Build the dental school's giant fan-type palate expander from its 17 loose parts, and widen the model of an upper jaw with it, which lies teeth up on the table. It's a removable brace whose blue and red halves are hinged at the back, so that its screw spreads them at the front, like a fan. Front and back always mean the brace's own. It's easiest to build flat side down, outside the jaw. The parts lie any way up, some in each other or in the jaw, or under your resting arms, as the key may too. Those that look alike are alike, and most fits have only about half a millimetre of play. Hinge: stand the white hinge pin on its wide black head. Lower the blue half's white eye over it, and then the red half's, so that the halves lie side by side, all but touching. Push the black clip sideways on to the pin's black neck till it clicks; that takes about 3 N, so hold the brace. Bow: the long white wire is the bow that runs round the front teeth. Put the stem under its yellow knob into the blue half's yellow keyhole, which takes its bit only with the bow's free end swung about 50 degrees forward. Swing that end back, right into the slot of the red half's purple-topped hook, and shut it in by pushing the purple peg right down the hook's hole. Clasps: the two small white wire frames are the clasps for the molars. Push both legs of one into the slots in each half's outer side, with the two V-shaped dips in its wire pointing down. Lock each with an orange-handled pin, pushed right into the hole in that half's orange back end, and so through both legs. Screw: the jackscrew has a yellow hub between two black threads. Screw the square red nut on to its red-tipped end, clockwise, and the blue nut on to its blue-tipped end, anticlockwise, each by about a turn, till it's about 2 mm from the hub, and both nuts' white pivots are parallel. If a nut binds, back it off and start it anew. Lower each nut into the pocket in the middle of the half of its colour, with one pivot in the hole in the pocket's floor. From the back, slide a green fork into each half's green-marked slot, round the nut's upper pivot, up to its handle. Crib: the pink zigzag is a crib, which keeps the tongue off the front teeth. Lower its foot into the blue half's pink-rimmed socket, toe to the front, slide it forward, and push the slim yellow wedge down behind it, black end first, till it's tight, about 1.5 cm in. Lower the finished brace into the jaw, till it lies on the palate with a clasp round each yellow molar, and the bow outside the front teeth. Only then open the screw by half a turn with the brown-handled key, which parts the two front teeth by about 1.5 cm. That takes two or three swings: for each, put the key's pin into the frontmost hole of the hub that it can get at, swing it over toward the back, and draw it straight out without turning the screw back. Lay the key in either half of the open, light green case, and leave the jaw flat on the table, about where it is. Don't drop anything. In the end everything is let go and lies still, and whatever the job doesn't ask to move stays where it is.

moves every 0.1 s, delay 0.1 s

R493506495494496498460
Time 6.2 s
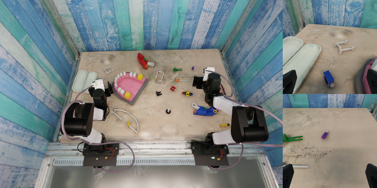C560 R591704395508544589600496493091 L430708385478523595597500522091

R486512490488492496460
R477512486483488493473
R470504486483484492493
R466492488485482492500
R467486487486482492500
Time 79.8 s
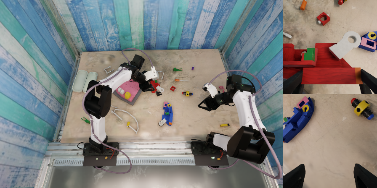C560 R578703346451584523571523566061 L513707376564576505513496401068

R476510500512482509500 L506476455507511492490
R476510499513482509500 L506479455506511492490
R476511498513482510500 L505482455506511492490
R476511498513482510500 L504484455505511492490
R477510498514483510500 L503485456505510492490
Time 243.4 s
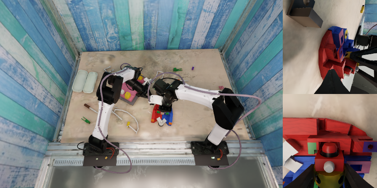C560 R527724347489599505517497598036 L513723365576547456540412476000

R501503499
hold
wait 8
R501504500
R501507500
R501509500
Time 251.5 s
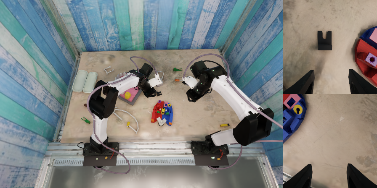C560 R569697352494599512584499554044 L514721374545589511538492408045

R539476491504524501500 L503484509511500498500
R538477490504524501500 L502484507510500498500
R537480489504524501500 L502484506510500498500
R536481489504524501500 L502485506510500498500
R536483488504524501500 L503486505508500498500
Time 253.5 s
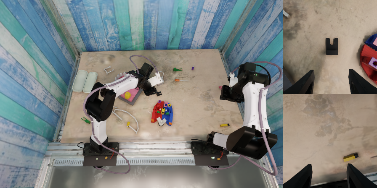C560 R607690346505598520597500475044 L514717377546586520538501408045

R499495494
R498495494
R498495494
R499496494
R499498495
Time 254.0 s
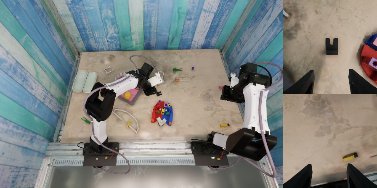C560 R607688345506597522597500474044 L514717377546586520538501408045

R499500497
hold
hold
hold
hold
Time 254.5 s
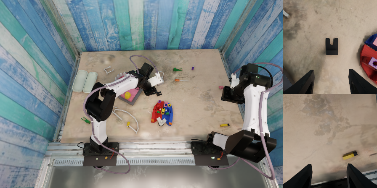C560 R607688344505598521596500474044 L514717377546586520538501408045

L505507502500500499495
L510514505500500499495
L514521507
L515527508
L512520507
L510514508
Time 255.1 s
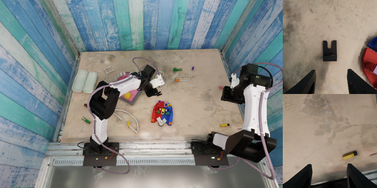C560 R607688344505598521596500474044 L517724377546587518537500407041

L510511509501498498500
L508510508
L507513507
L507510507
L508509508
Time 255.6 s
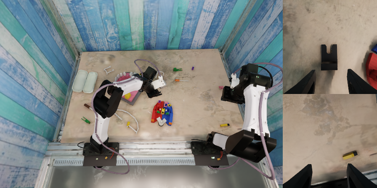C560 R607688344505598521596500474044 L519727378546587518537500407041

L507507507
L507508507
L507508507
L507510507
L505508506
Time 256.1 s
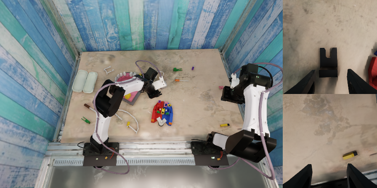C560 R607688344505598521596500474044 L521730378547587518537500407041

L504506506
L503504506
L502504506
L502504505
L502504505
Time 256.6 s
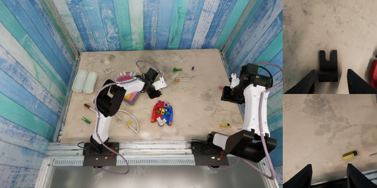C560 R607688344505598521596500474044 L522730378547586519537500407041

L501504505
L501502504
L501499504
L501497503
L501497502
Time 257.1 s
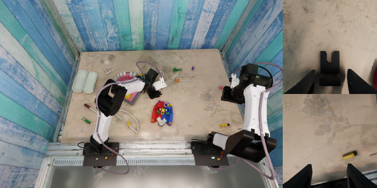C560 R607688344505598521596500474044 L522732379546586519538500408041

L501497502
L501497502
L501497502
L501497501
L501498501
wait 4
L499500500500500501492
L500500500500501501492
L499500499499500501484
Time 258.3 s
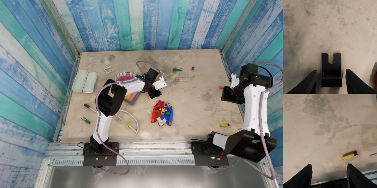C560 R607688344505598521596500474044 L522731380547586520538501408034

L499501498499500501484
L498503497499501501484
L497504497498501501486
L497504497498501501487
L498503497498500501492
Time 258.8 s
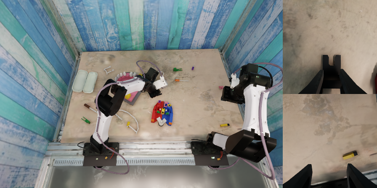C560 R607688344505598521596500474044 L522730380547586521538501408021

L498503496498500501492
L498503496498500501492
L498503497
L498503497
L498503497
L498503497
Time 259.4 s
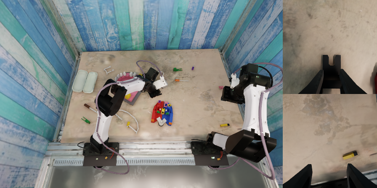C560 R607688344505598521596500474044 L522730380547586521538501408021

L499503498
L499502498
L500502498
L500502498
L499502499
L499502499
L499502499
L500502498
L500502498
L499502499
L499502499
L497494496498501502490
L495486493497501503490
R491500504499495502460 L495472494497499503490
R482501508499490505460 L495459497498498502490
R471501515498484507479 L499453493499491502490
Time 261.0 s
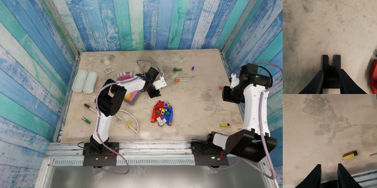C560 R606689344504598520597501476000 L520730377542590514539496408021

R463499519499479509500 L503448490501485502490
R459498523500477509500 L506450480502479502490
R458498523501476509500 L509452474503475503490
R469497517501482507500 L506458485505479500490
R469499517502482507500 L502464484505477501490
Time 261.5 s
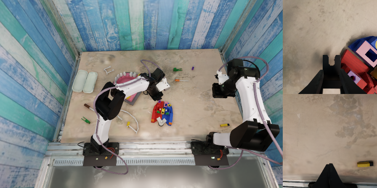C560 R591691351489598514599511500000 L523722365531594513554494416021

R465500519502481507500 L501468479504476501490
R470499517502483506500 L500468484505479500490
R467501518502483507500 L501467477506479499490
R465503520503482508500 L501468472507477499490
R467502519504483507500 L499470478507480498490
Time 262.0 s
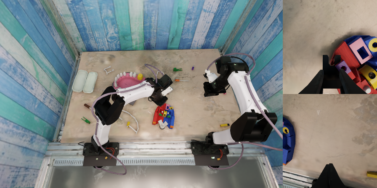C560 R580694354481598506597518518000 L523721355520597517571498430021

R464504520504482508500 L500468477509479497490
R462506520504482509500 L500468478511476495490
R465504519504483508500 L499468483511478495490
R462508519504482509500 L499469479512478494490
R460509518504482509500 L498471478513477493490
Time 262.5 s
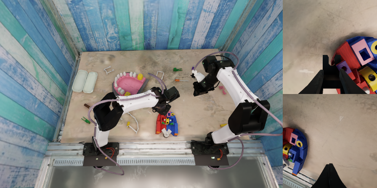C560 R567700358473596498589526537000 L524719341510597524585505447021

R462509517504483509500 L496472482514478493490
R460512516503482510500 L497471481515478491490
R459513515502482510500 L498471483516478489490
R460512514502482510500 L495474486516479490490
R458515512502482510500 L494477485516479490490
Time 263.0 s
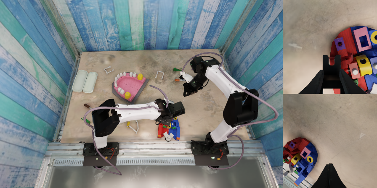C560 R555707360468594489579533551000 L524717328507594533593506463021

R458516511502482511500 L495477485516480489490
R458516510501483511500 L495477486516481488490
R460517509501484510500 L497481490515485487490
R463516508501486509500 L498484495513487487490
R467513507501488508500 L500487499512490487490
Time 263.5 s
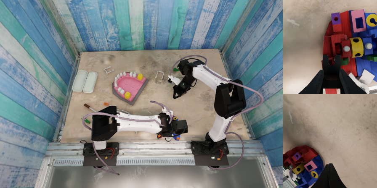C560 R542716361465591479567541562000 L523718318504590543597506477021

R471511507501489508500 L505486501511492487490
R478506506502492507500 L508483504510494487490
R483505504502494506500 L508486506508496488490
R485504503502495506500 L506490508507498490490
R486505501501496505500 L505493508507499492490
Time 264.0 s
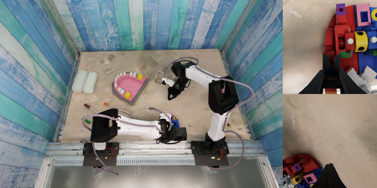C560 R536720362463590476561543566000 L523719316505588547598504482021

R487507500500496504500 L504495508506499493490
R488508499500496504500 L504498507505499494490
R489508498499496504500 L502500506504500495490
R489509497499497504500 L502503505503500496490
R490507497499497503500 L502503505503500496490
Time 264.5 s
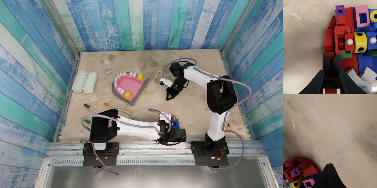C560 R534722362463590475560543568000 L523720316506587549598504481021

R492506496499497503500 L501503505503500496490
R493505496498497503500 L501503505502500496490
R494505497498498503500 L501502504502500496490
R494505497498498503500 L501502504502500497490
R494504497499498503500 L501502504502500497490
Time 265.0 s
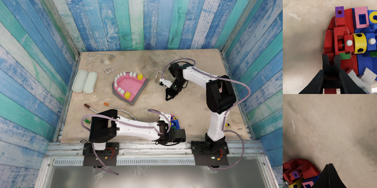C560 R534723362463589475559544568000 L523720316507586550598503481021

R495503497499498503500 L501502504501500497490
R497502497 L501502504501499497490
R498502498 L501502504502500497490
R500502499 L501502504502500497490
L501502504
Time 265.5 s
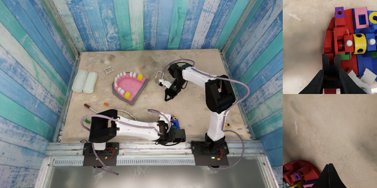C560 R532723361461588474557546568000 L523720316508586551598502481021

L501502503
L500502503
L500502503
L500502503
L500502503
L500502503
L500502503
R502501494 L501502497501498499490
R503502489501500500500 L501502491501496499490
R505502482 L504502485501495499490
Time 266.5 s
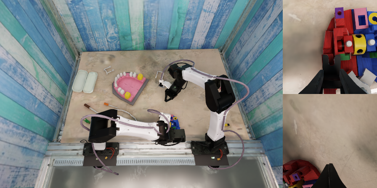C560 R533726359462588471557547568000 L523720316508586551598501482021

R504496482504501501500 L507502481500496499490
R502489484506501502500 L510502476499496499490
R501485487508501503500 L510502473497497498490
R502487487507502503500 L509502473497497499490
R503490485505502502500 L509500474497496498490
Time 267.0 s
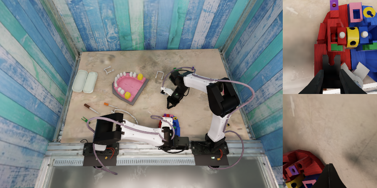C560 R536729349463588470556547568000 L526720310506584554599502486021

R503492484505502502500 L509501474497496498490
R502492485505502502500 L509499475498496498490
R502491486505502502500 L511491480500496497490
R501491489505503502500 L512488482501496496490
R500490492504503502500 L508488488502496496490
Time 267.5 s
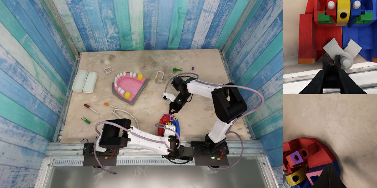C560 R539730341462588471555546569000 L529724300504587550599502488021

R500494495503502501500 L508489491502497496490
R499496498 L510490492501498496490
R499498499 L511491493502498496490
R499497499 L511492493501499495490
R499498499 L509494497501499495490
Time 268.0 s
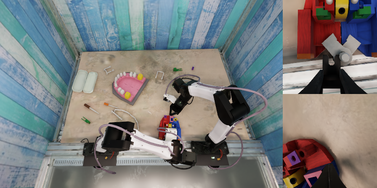C560 R539731340461588473555546570000 L530724297503586550599502490021

R500500499 L508496500501500496490
R500502498500502500500 L508498502501500496490
R500502498 L508500504502500497490
R500501498 L508500503502500497490
R500501498 L508500502501500496490
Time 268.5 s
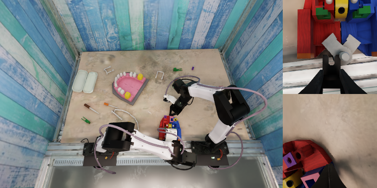C560 R539732340461588473555546570000 L530724297503586550599502490021

R500501498 L508500502501500496490
R500501498 L508500502501500496490
R500501498 L508500502501500496490
R500501498 L508500502502500496490
R500501497 L507500502502500497490
R500501498 L506500502502500497490
R501501498 L506500502
R501501497 L505500502
R501501497 L503500502
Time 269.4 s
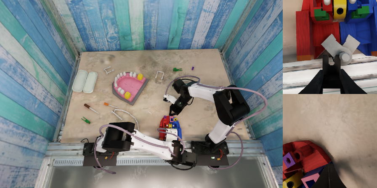C560 R539732340460588473555546570000 L532725297505586551599500490021

R501501497 L502499501
R502501497
R502500497
R502500497
R502501497
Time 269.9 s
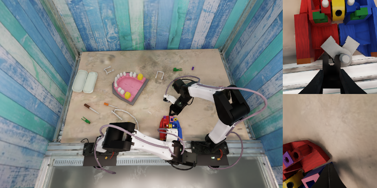C560 R539732340460588474555546569000 L532725297506585552599500490021

R502500497 L497500500
R502500497 L494500500
R502501497 L492498496
R502501497 L491496493499499500490
R502500497 L492496489497497501490
R502501497 L493496486497496501490
R502500497 L497496485497495501490
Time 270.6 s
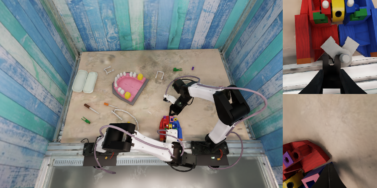C560 R539732340460588474555546569000 L532725297507584554600498491021

R502500497 L499496484497495502490
R502501497 L501495485496495503490
R502501497 L501495486495495502490
R503500498 L502495488495495502490
R503500498 L503496490495496502490
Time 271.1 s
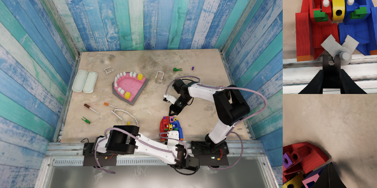C560 R538732340459587473555547569000 L534725296504583556600498497021

R504500498 L501496490495497502490
R504500498 L501496491495498502490
R504500499 L503496492495499502490
R504500499 L505497493495499502490
R503500499 L503497493495499501490
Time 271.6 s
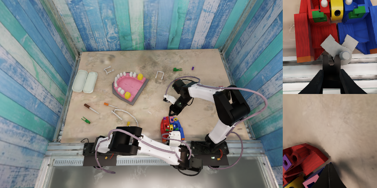C560 R538732339459587474556547569000 L537725295502583556600498498021

R503500499 L501497492495499501490
R503499499 L499497492495500501490
R502499499 L499497492495500501490
R502499499 L499497492495500501490
R502499499 L499497493495500501490
R502499499 L499497493495499501490
L498497494496499501490
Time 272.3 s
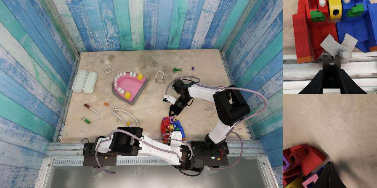C560 R539732339460588474556546569000 L538725294503584553600498499021

L497497497
L495497501
L494498503
L494498503501500503490
L495498503
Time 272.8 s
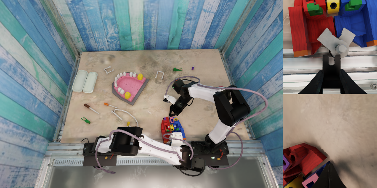C560 R539732339460588474556546569000 L538725292503586551600497499021

L495498502
L497498502
L499498502
L501498502
L502498501
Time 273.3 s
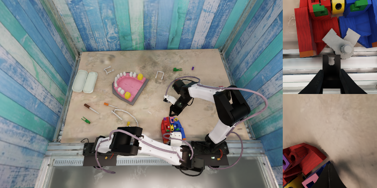C560 R539732339461588473556546569000 L537724293501586551600500499021

L502498501
L502499501
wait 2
L500498501
L500496501
L500495501
L499493501
L500494499
L500495497
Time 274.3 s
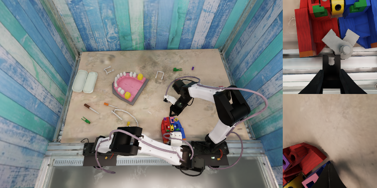C560 R539732339461588473556546569000 L537724293500586551600500499021

L500495495
L500496494
L499497495
L499499496
L499500498
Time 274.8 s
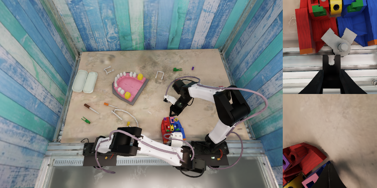C560 R539732339461588473556546569000 L537723291501586551600499498021

hold
hold
hold
hold
hold
hold
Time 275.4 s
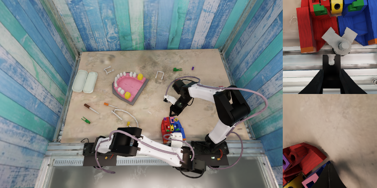C560 R539732339461588473556546569000 L537722291501586551600499499021

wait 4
L501500500
L501500498501499500490
L503500498
L505500498500497500490
L506500500500496500490
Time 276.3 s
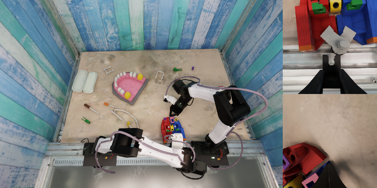C560 R539732339461588473556546569000 L538723290501586552600499500021

L506500501500495500490
L505501502500495501490
L504501503500494501490
L503502503500495501490
L501503504500495501490
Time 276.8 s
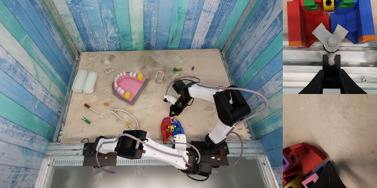C560 R539732339461588473557546569000 L542723289499585552600498505021

L499504505500496502490
L498504506500496501490
L498503506499497501490
L498502507499497501490
L498502507
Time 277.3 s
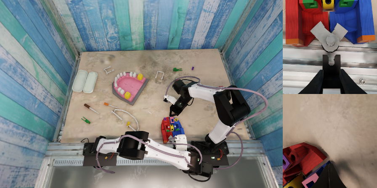C560 R539732339461588473557546569000 L543723290498585552600498507021

L498502506
L498502504
L498502504
L498502503
L498501502
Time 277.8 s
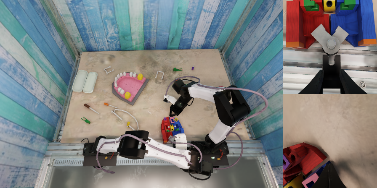C560 R539732339461588473556546569000 L542724291497585552600498509021

L498501500
L499501498
L499501498
L499501498
L499501498
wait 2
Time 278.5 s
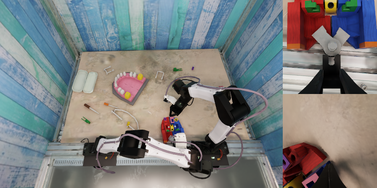C560 R539732339461588473556546569000 L542724291496585552600499509021

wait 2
L500501501
L500501503
L500501504
L500502505
L500503506
L500504506
L500504506
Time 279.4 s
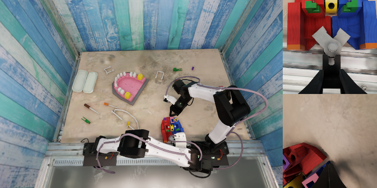C560 R539732339461588473556546569000 L542724292496586551599499510021

L500504506
L500503507
L501502507
L502501507
L502501507
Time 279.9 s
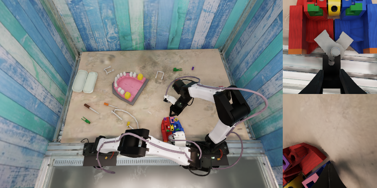C560 R539732339461588473556546569000 L541725293494585552599501511021

L502501507
L502501507
L502501506
L502501506
L502501506
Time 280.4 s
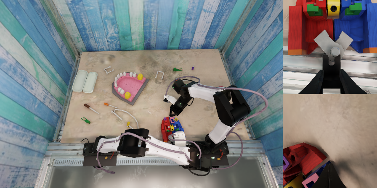C560 R539732339461588473556546569000 L541725293495586551600500509021

L503501506
L502501505
L501501504
hold
hold
